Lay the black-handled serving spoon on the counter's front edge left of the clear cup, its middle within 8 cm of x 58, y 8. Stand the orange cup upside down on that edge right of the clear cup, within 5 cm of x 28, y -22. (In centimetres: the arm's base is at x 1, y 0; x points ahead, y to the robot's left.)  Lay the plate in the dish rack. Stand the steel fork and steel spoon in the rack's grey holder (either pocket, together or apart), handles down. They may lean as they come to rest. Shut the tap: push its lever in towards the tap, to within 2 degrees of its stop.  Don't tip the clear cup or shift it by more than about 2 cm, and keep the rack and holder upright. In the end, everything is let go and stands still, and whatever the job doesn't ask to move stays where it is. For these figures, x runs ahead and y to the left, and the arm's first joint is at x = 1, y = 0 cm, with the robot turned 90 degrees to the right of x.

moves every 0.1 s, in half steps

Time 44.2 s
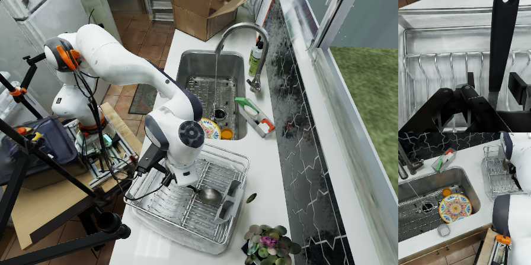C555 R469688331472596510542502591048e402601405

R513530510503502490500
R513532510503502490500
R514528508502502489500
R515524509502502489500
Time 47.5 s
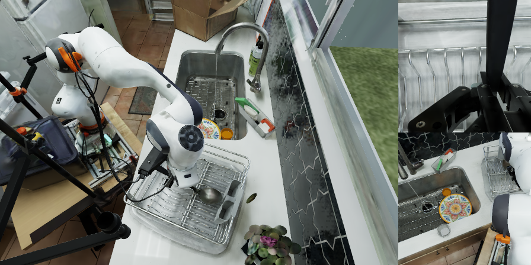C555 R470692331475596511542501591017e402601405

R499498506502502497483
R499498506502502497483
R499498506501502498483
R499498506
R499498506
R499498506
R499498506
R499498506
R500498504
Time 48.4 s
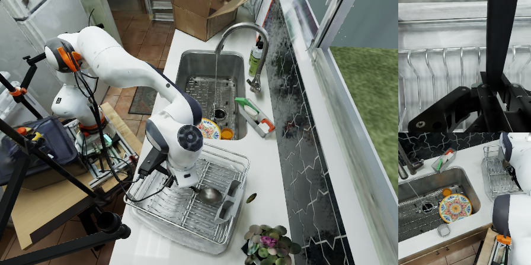C555 R470692332475596511542500591017e402601405

R498498503
hold
hold
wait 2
R491470504
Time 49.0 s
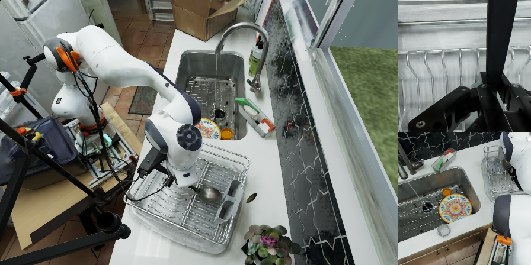C555 R470692332476596511542500591017e401600405

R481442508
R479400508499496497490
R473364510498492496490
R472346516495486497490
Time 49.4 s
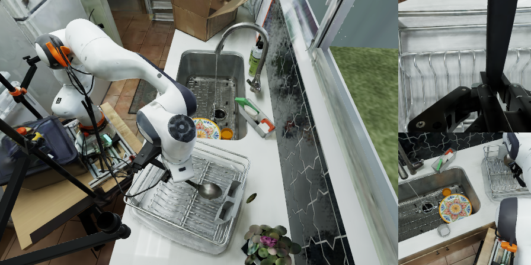C555 R469681333480597511542498591017e395597406

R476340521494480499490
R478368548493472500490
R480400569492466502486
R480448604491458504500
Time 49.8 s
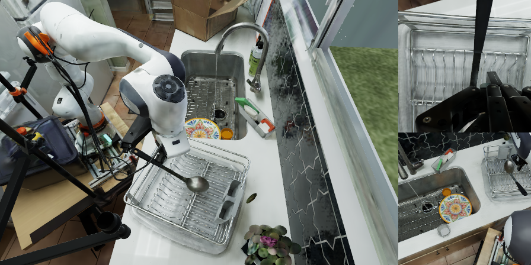C555 R468661340484599506531499595000e384591409

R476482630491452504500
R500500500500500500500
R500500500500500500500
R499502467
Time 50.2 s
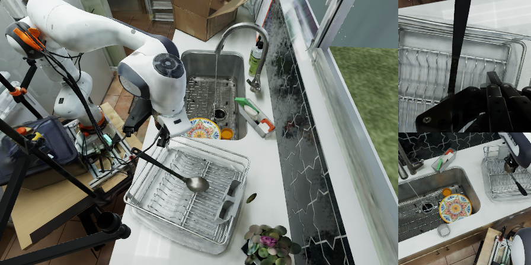C555 R467658350484599505524499597000e377588411

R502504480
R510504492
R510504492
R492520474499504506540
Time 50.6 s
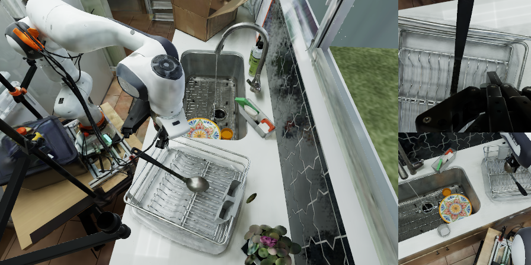C555 R467658349484599505525499597001e377588411

R474534459499512509540
R460552446501518510540
R454562437500522512534
R463568445499520509525
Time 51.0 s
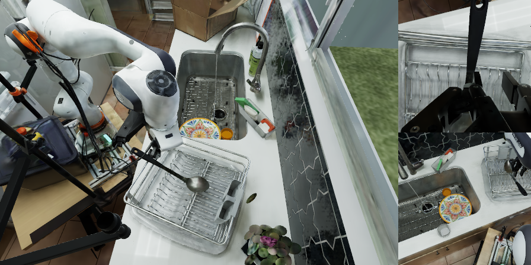C555 R460665343481598507532499595037e377588410

R475570457498516508515
R490568471499510506505
R500562481498506503500
R504548486
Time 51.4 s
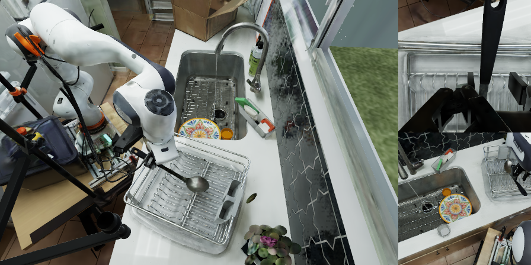C555 R458674341480598508537500593048e378589409

R504540486
R504534486
R505530487
R504526486
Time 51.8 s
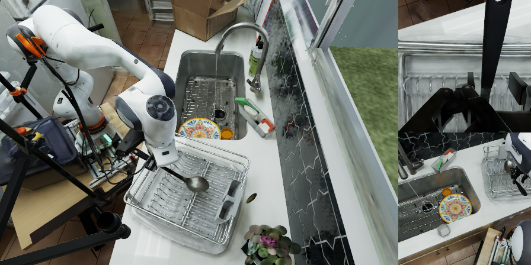C555 R457679341480598508537500593048e379589409

R505524484
R505524484
R505524484
R505524484
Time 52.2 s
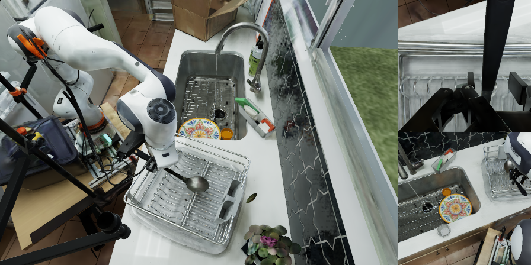C555 R457681341480598508537500593048e379589409

R505518484
R505514484
R505508484
R505506484
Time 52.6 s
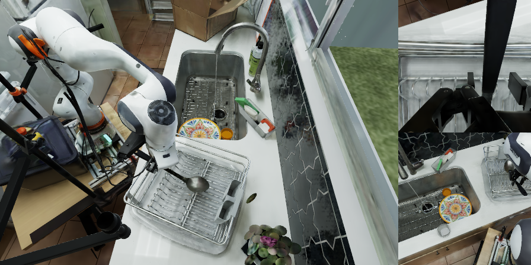C555 R457683341480598508537500593048e380589409

R505506484
R505506484
R505506484
R505506484
R505502487
R506498490
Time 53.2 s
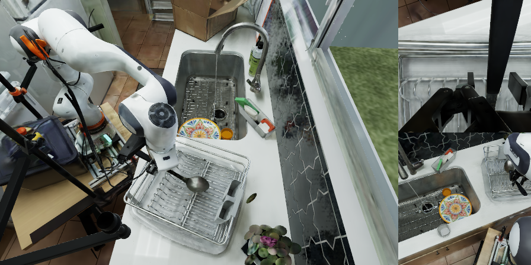C555 R457684340480598508538500592048e381589409

R507494492
R506494494
R506494494
R505494496
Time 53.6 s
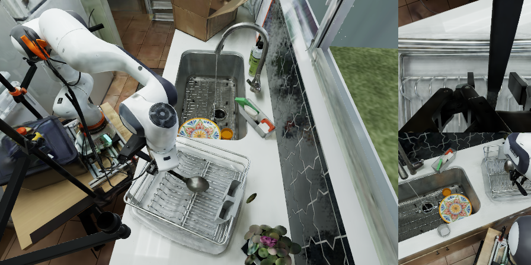C555 R458684339480598508538501592048e381590409

R504496498
R502496497
R501496498
R501496498
R501496498
R501496498
R501496498
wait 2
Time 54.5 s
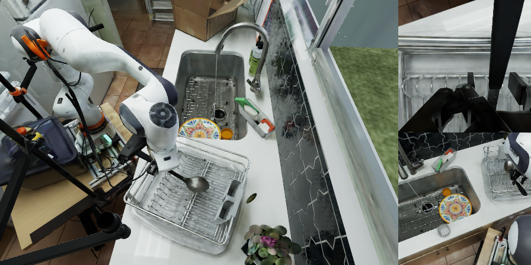C555 R458683338480598507539501592048e382590409

hold
hold
R498498503
R498498503
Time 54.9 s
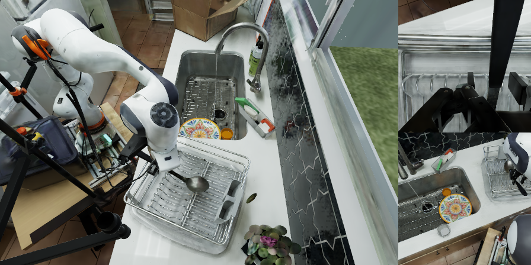C555 R459683338480598507538501592048e382590409

R496498502
R496498502
R496498502502500501460
R496498502502500501460
